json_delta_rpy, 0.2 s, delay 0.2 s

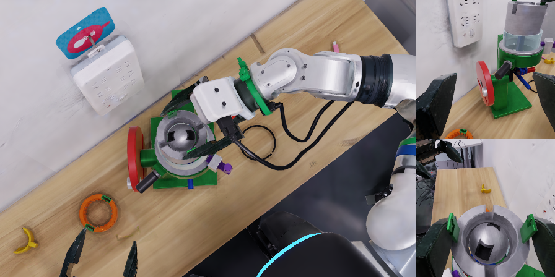R 285 -10 302, 17 90 -40, 98 -17 5, 63. L 226 167 244, 62 -78 -5, -78 -62 0, 69. Camera 127 59 1050, 17 -12 -98, -60 -80 0

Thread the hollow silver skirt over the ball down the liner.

{"right": {"position": {"x": 0.5, "y": 2.2, "z": 0.1}, "rotation": {"roll": 0.6, "pitch": -0.9, "yaw": 0.4}, "grip": 0.63}, "left": {"grip": 0.88}}
